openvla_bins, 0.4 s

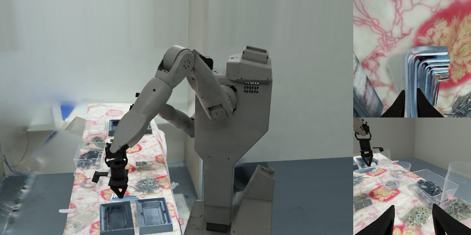R -238 -8 2082, -46 33 -83, -89 -16 43, 44. L -225 311 1571, 2 88 48, 3 -48 88, 14. Base. Head 22 56. Camera 866, 0 -94 -34

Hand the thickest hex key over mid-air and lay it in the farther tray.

128 128 128 128 128 128 128 128 131 129 128 128 128 39 128 128 128 128 128
